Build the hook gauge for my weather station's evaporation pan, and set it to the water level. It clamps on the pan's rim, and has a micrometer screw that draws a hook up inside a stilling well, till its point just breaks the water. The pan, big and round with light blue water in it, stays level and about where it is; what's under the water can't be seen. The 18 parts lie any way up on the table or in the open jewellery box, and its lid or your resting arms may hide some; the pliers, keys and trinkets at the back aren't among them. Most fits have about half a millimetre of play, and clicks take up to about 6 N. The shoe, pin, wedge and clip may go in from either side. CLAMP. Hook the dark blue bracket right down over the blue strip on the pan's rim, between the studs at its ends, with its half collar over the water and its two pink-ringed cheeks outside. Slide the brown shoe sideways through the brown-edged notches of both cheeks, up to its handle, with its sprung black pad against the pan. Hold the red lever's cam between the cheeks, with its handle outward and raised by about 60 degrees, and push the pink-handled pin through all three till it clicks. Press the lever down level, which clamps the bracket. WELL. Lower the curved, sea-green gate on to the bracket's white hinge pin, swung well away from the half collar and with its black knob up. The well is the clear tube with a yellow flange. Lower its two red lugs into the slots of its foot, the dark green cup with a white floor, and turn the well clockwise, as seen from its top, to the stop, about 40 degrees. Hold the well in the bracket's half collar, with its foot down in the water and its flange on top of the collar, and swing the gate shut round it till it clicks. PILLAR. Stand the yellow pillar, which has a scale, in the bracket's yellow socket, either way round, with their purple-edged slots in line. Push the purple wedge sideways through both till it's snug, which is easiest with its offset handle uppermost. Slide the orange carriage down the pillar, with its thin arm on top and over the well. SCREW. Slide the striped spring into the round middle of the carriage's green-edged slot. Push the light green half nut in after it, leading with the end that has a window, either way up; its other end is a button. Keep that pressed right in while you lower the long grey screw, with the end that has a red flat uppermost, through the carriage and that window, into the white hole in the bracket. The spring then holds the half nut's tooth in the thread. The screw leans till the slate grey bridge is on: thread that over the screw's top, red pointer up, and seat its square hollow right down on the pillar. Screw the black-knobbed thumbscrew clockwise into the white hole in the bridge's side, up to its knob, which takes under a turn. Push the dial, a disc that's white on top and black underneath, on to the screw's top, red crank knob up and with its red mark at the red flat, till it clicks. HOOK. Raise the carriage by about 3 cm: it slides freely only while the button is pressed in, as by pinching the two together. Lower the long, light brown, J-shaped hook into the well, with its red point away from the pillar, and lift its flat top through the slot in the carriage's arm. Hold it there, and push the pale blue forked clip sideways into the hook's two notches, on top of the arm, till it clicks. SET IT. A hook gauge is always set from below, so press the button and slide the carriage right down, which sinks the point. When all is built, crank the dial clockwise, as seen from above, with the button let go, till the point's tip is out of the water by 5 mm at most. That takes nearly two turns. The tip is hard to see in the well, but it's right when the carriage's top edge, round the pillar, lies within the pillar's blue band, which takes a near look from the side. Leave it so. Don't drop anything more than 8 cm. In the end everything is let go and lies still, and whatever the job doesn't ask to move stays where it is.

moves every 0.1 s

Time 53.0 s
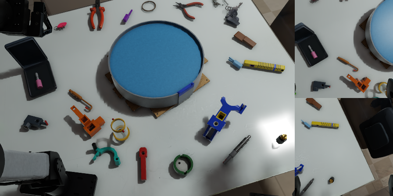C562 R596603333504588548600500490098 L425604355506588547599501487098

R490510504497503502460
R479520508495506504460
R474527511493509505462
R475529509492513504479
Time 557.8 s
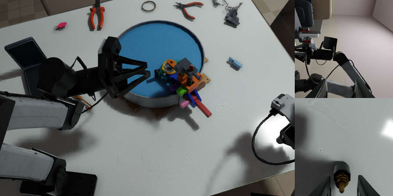C562 R579673313485597519577500564030 L492622336599488511488401502031

R498501499
R498501499
hold
R499500499500499500469
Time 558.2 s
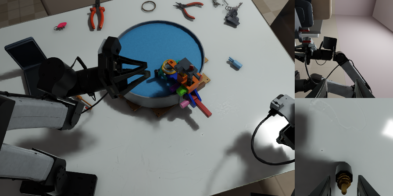C562 R578673313484597518576500565021 L492622336599488511488401502031

R500500500500500500469
R500500500500500500488
R500500500500500500488
R500500500500500500488
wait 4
R499490501501501501490 L514498501
R497479503501502502490 L529496502
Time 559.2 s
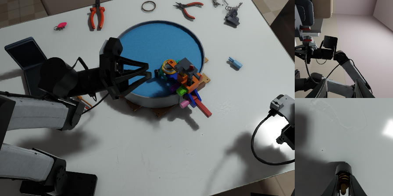C562 R578673312484597516577502564013 L494624335599490509489401504031

R498475506502503502490 L530494505
R494472520507508505490 L519487511504496498500
R489473527509514509490 L508487513504495498500
R484473527508518514490 L504488511503496498500
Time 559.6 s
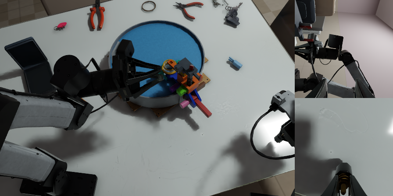C562 R576669313481597517580506560013 L499624335599491508490401505031

R482471529508521516490 L504488508503497498500
R481469530507521518490 L504489507503498498500
R479468529506521519490 L504489507503498498500
R478468528505521520490 L502491506503498498500
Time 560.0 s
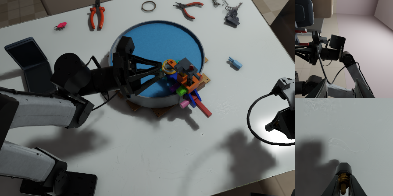C562 R570663320469591525589519541013 L500622336599489510489401503031

R478467527504520520490 L501495503
R477466526502520521490 L501498502
R477465525501519522490
R476465523499518523490
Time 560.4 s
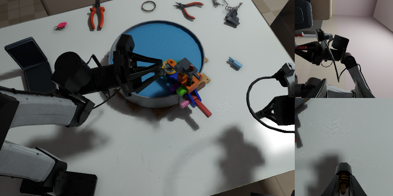C562 R564658324459585531590534525013 L500622337599489511488401503031

R476465522498517523490
R476464521497516524490
R476464520496516524490
R475463518494514524490
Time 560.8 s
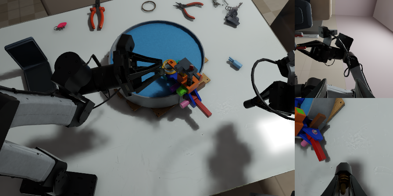C562 R556650329445576536582557506013 L500622337599488511488401502031

R474463516493513524490
R474462516492512524490
R474462514491511525490
R474461513489510524490
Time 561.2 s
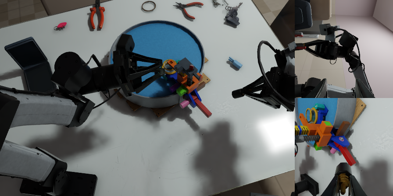C562 R550643332435567536569572492013 L500622337599488511488401502031

R474461511488509524490
R474460510488508524490
R474461509487507524490
R474461507485505523490
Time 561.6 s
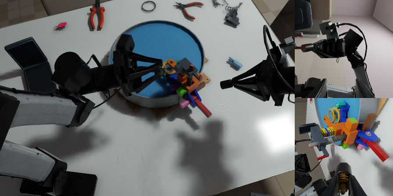C562 R542636334424556534550583476013 L500622337599488511488401502031

R474462506484504522490
R473461505483503521490
R473462504482502521490
R473463503481500520490
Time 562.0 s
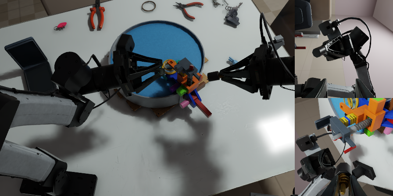C562 R533628335415545527532585459013 L500622337599488511488401502031

R473465502480499519490
R470467503479498517490
R471469503480497516490
R479475503485498512490
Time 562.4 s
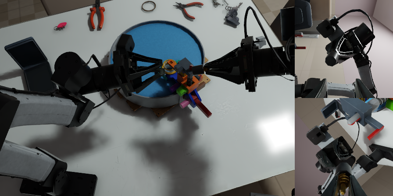C562 R523622335407534516518578440013 L500622337599488511488401502031

R482482504489498508490
R483486506492498505490
R483488508495498504490
R487489508497499503490
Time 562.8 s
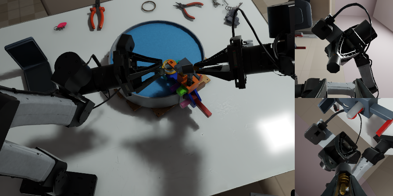C562 R518622336406532511516572432013 L500622337599488511488401502031

R489488507498499503490
R490487507
R490487508500499503490
R490487508
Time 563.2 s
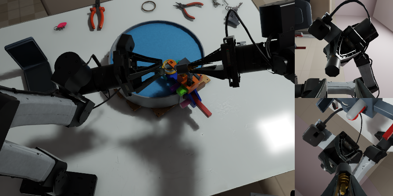C562 R515623337405531508516568428013 L500622337599488511488401502031

R490488508500499502490
R493488506
R496487506503499502490
R498486506504500502490
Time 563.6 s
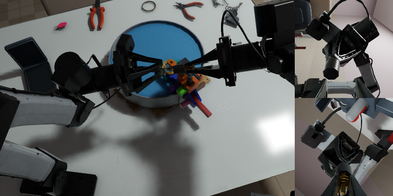C562 R513623337405531507516566426013 L500622337599488511488401502031

R498486506504500502490
R498487506504500502490
R498487505504499502490
R499489504504499501490
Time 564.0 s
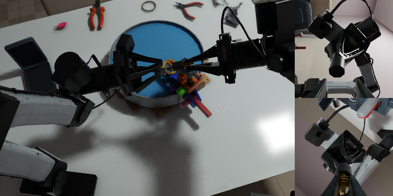C562 R513621338405529507515568428013 L500622337599488511488401502031

R499493502
R500498501
hold
hold
